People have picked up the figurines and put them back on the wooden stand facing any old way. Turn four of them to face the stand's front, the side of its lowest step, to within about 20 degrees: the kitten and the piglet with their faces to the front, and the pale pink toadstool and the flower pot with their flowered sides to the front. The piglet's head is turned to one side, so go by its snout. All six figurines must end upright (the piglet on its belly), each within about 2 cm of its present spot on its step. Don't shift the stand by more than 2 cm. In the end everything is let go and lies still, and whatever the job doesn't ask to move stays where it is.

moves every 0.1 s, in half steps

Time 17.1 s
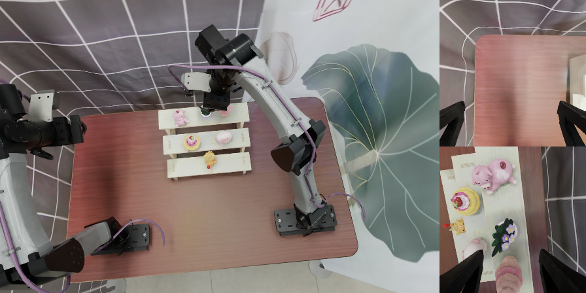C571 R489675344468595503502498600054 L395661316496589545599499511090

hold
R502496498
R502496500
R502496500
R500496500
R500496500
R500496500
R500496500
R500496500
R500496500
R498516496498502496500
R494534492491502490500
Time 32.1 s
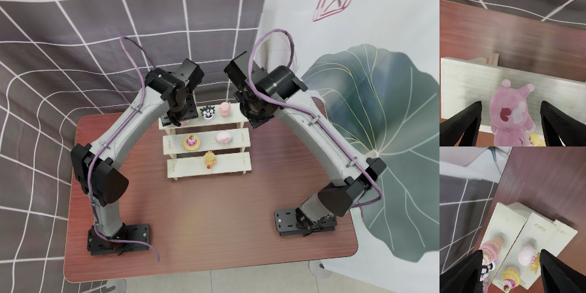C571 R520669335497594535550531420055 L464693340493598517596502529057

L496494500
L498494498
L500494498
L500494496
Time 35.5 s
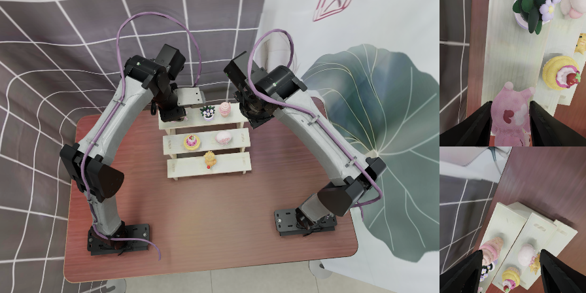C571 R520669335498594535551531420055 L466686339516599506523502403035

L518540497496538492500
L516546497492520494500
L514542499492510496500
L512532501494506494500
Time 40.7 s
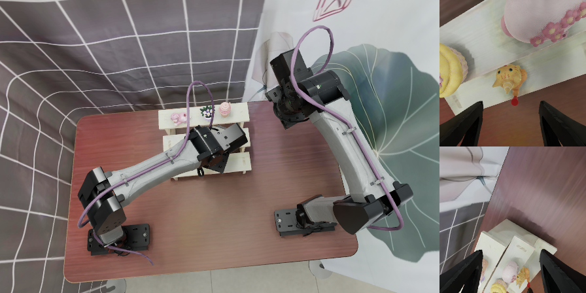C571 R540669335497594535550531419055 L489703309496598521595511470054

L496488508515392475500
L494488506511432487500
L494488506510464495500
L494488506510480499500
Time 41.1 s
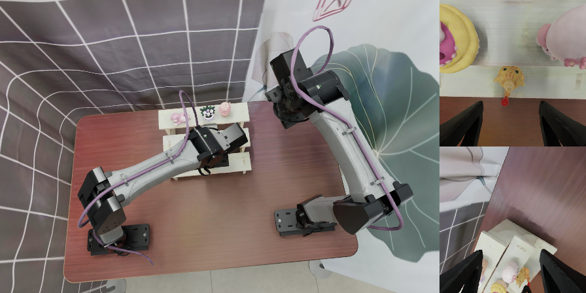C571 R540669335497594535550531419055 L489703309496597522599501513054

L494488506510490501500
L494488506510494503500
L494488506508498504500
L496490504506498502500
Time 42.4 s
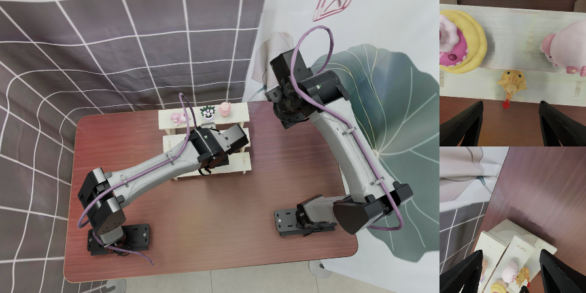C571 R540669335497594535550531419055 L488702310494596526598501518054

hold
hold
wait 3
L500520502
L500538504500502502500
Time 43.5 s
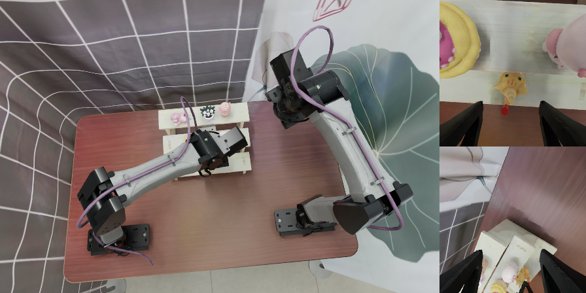C571 R540669335497594535550531419055 L488706310495596526599501517054

L499544510
L497544510
L493548510
L491550511496500504500
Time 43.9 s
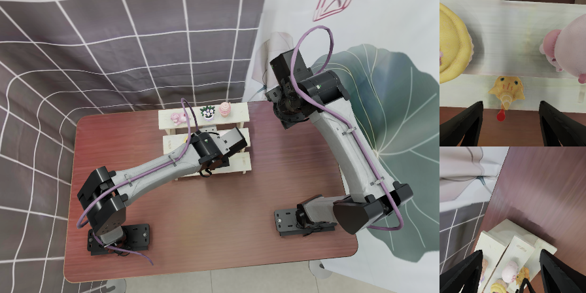C571 R540669335497594535550531419055 L489708311496596528599499516054

L491552511496500506500
L490554509496500506500
L492550506496500506500
L492546504494500506500
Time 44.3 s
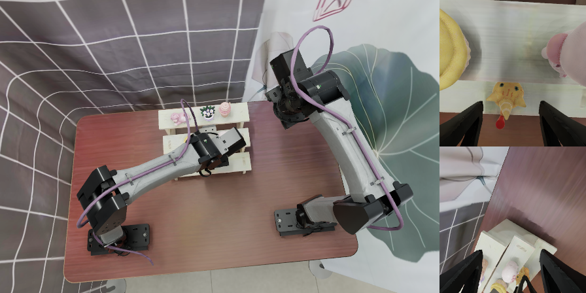C571 R540669335497594535550531419055 L489709312497596528599498516054

L492542504494500506500
L490542503494500508500
L492542500494500508500
L490542501494500508500
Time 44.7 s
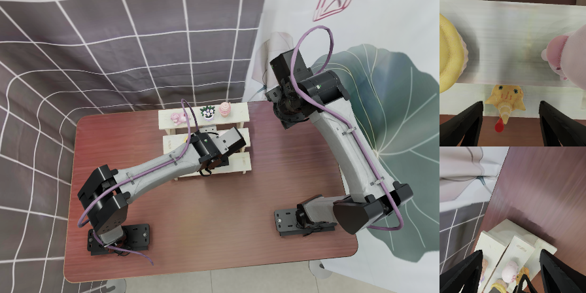C571 R540669335497594535550531419055 L489710312497596528599498516054

L490536501494500506500
L492522500
L500506500
hold
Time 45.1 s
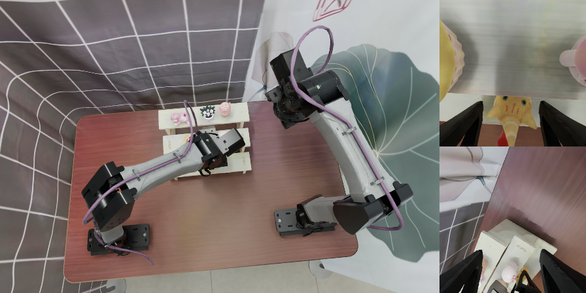C571 R540669335497594535550531419055 L487715312494596526599502516054

hold
hold
hold
L500500498500500500474
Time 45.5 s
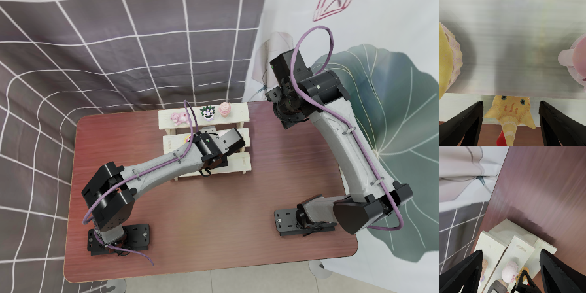C571 R540669335497594535550531419055 L488715312494596526599501516048

L500500500500500500474
L500500500500500500487
L500498500500500500493
L500498500500500500493
L500500500500498500493
L502492494
L501484488
L493478476
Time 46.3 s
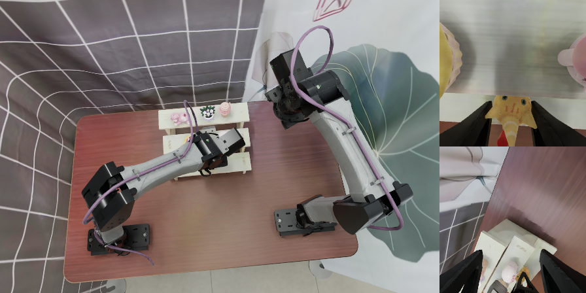C571 R540669335497594535550531419055 L488715312495596526599501516036

L484472463
L475466449
L471460446
L478460463
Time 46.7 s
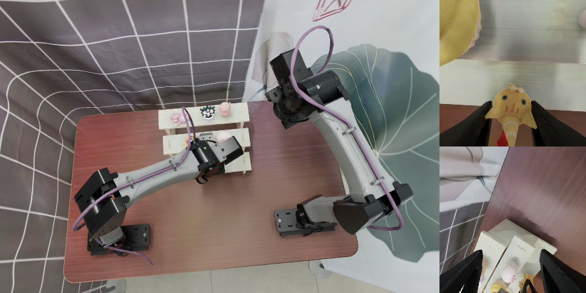C571 R540669335497594535550531419055 L485713305493597525599503515036

L489468481494536504490
L493476490487576511490
L496482494483612515490
L498480496481630515490
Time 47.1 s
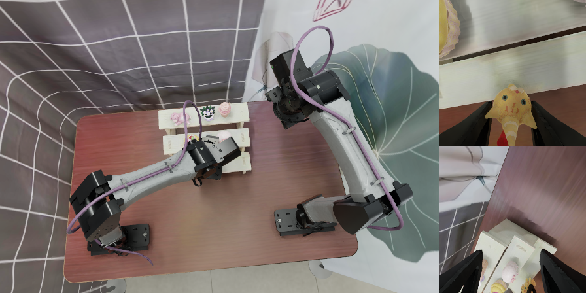C571 R540669335497594535550531419055 L485712303496598520598508481036

L500478498481640511490
L502476496482646509490
L508476496484650503490
L510474497486652499490
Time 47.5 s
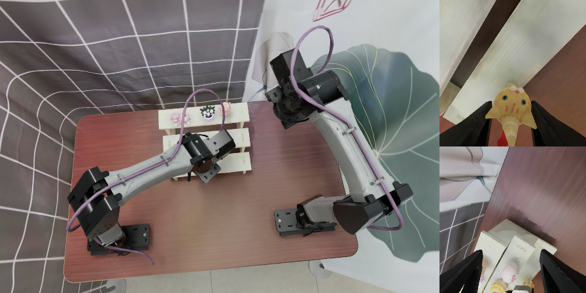C571 R540669335497594535550531419055 L483713303499600510563508423036

L512474499488652495490
L512476499487652491490
L514478497489652487490
L512484495489652485490
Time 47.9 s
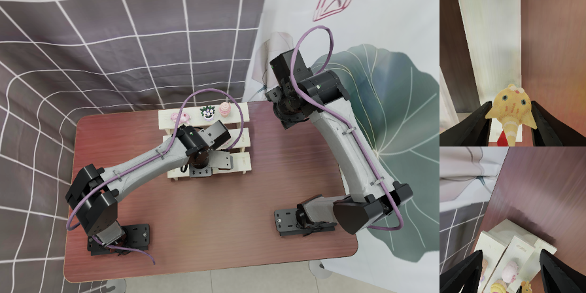C571 R540669335497594535550531419055 L484711303505600501498501400036

L512488493491652482490
L512490491493652478490
L512488491495652474490
L512486491496652470490
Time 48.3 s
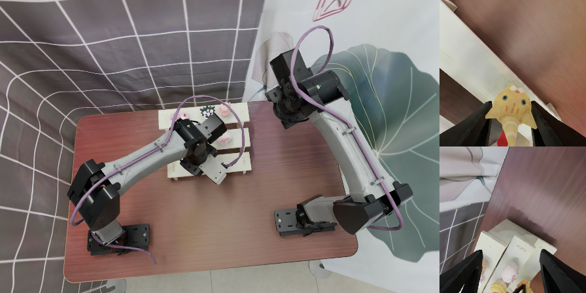C571 R540669335497594535550531419055 L484711303509599492440499420036

L518494499497610474490
L522500503495570480490
L524504505495536488490
L522504505495518490490
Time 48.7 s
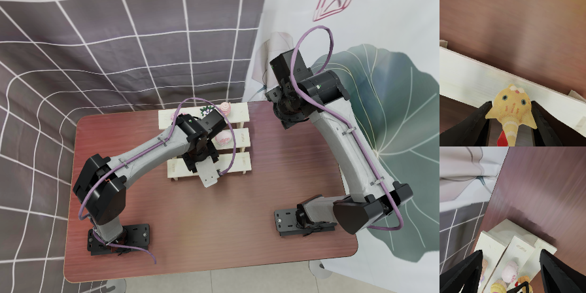C571 R540669335497594535550531419055 L485713304512598486411504455036

L520500507496510492490
L521498509498504492490
L521496509498502492490
L516498507498500492490
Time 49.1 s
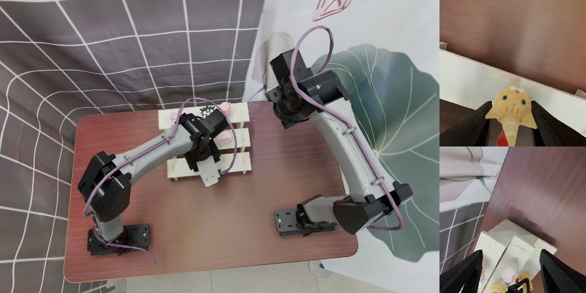C571 R540669335497594535550531419055 L486715305511598486410504457036

L514500507498500492490
L514498507496500492490
L514498507498500492490
L514498505498500492490
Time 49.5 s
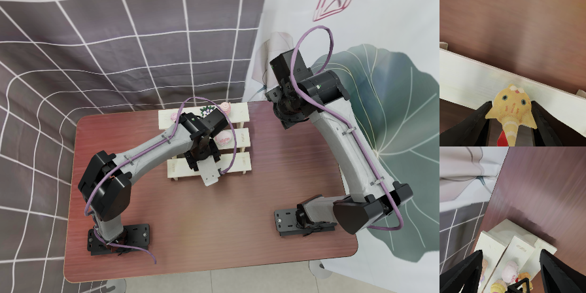C571 R540669335497594535550531419055 L486715305512598485410504457036

L512498505498500494490
L512498505498500494490
L512498505498500494490
L512498503498500494490
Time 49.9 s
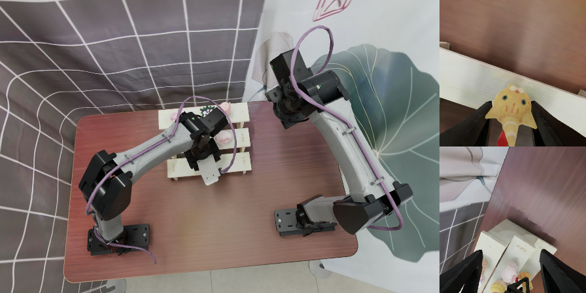C571 R540669335497594535550531419055 L487715306513598485410505457036

L510498501
L506498500
L504498500
hold
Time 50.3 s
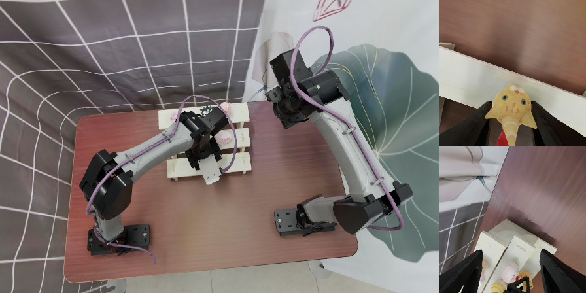C571 R540669335497594535550531419055 L488715306515598484410507457036

hold
hold
hold
hold
L498500498500500500519
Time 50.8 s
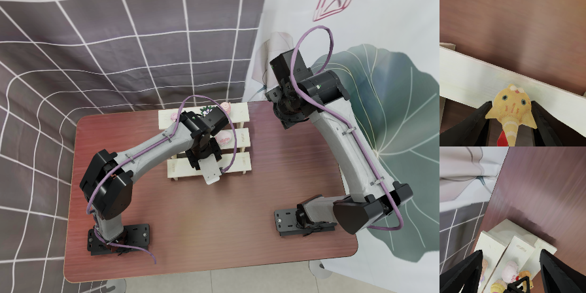C571 R540669335497594535550531419055 L488715306515598484410507457036

L498500498500500500519
L498500498500500500514
hold
hold
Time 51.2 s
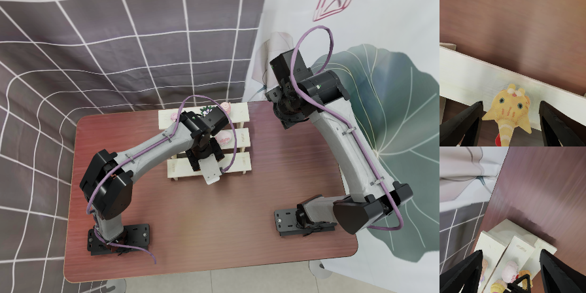C571 R540669335497594535550531419055 L488714306515598484410507457054

hold
L494488500
L494476502
L490460505
L490444507
L484424507
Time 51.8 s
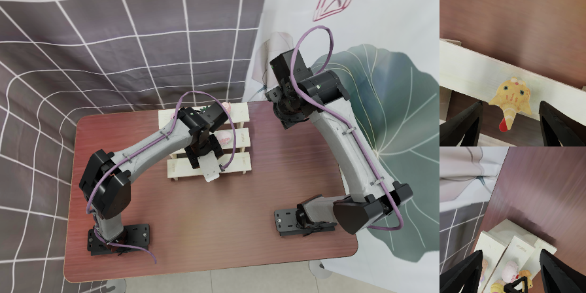C571 R540669335497594535550531419055 L488710308516598485410508457054

L480408505
L459416482
L439430457
L435450442496502506500
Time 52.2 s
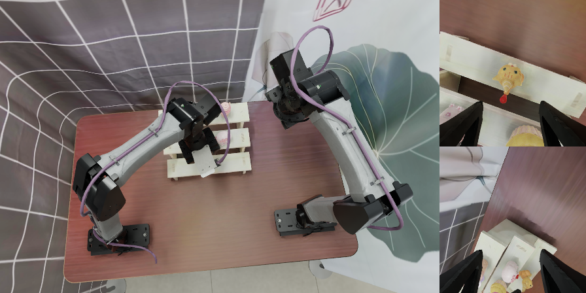C571 R540669335497594535550531419055 L485701309516598485410509457054

L430454436
L434460440
L433470442
L450476459
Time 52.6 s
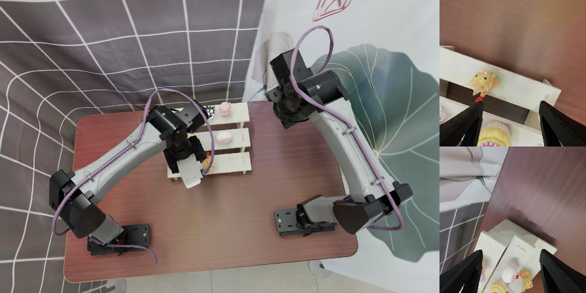C571 R540669335497594535550531419055 L475695299515598484410507457054

L458480464
L462486468
L460488466
L462486470
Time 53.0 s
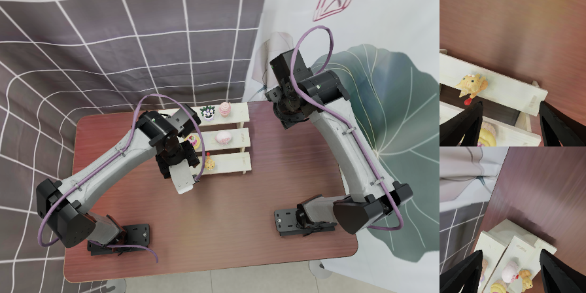C571 R540669335497594535550531419055 L471693296515598484410507457054

L468486474
L471488476
L473490478
L473490478
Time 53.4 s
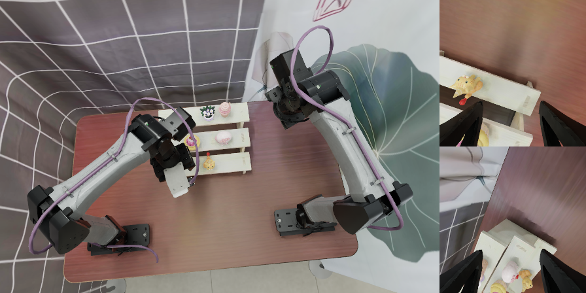C571 R540669335497594535550531419055 L468692293516598484410507457054

L473490478
L475490479
L479492483
L483494487
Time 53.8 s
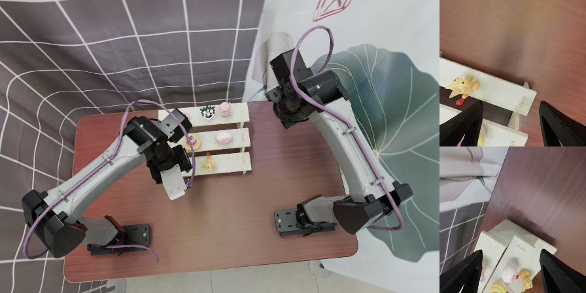C571 R540669335497594535550531419055 L467692292516598484410508457054

L485494489
L485494489
L487494489
L487496491
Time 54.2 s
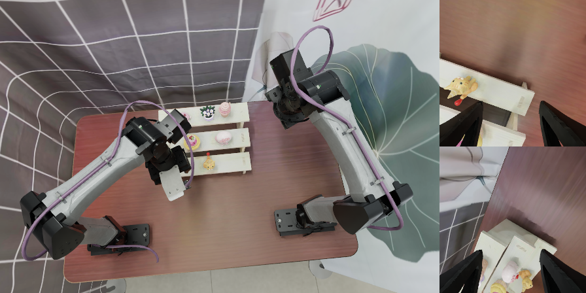C571 R540669335497594535550531419055 L466691291515598484410507457054

L492498494
L494500498
hold
hold
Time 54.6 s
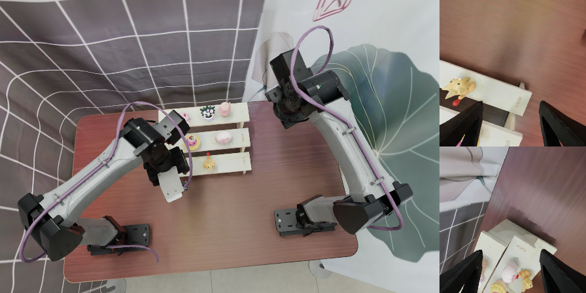C571 R540669335497594535550531419055 L465691290515598484410507457054

hold
hold
hold
hold
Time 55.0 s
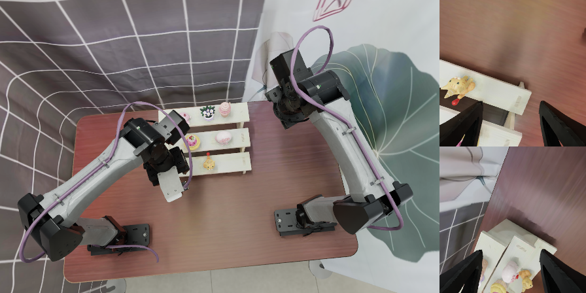C571 R540669335497594535550531419055 L465691290514598484410507457054

hold
hold
hold
hold
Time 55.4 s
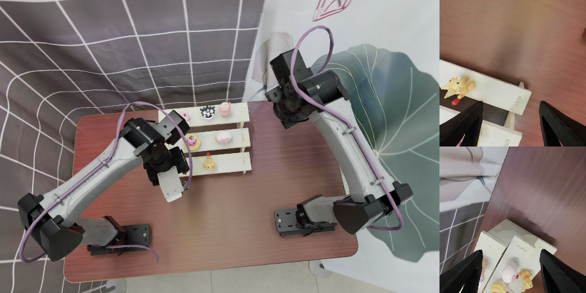C571 R540669335497594535550531419055 L465691291514598484410507457054

hold
hold
hold
hold
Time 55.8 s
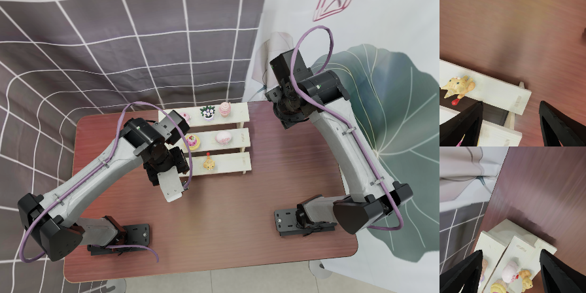C571 R540669335497594535550531419055 L465691291514598484410507457054

hold
hold
hold
hold
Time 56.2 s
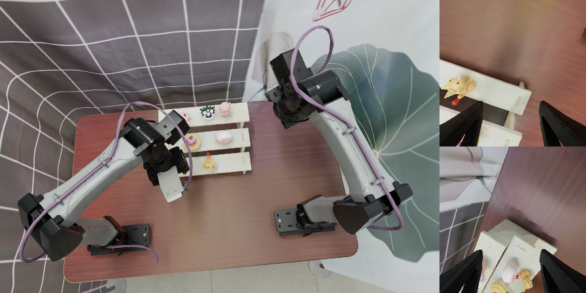C571 R540669335497594535550531419055 L465691291514598484410507457054

done
